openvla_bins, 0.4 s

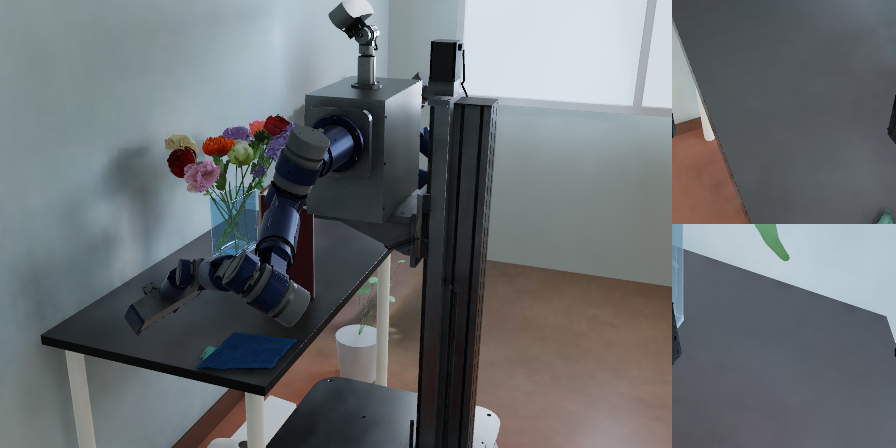R -148 -93 2285, -86 22 46, 26 -59 77, 86. L -393 202 1606, -38 37 85, 72 -46 53, 86. Base. Camera 844, 0 -94 -34

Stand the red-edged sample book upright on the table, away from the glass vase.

128 128 128 128 128 128 255 136 119 140 119 148 118 255 128 128 128
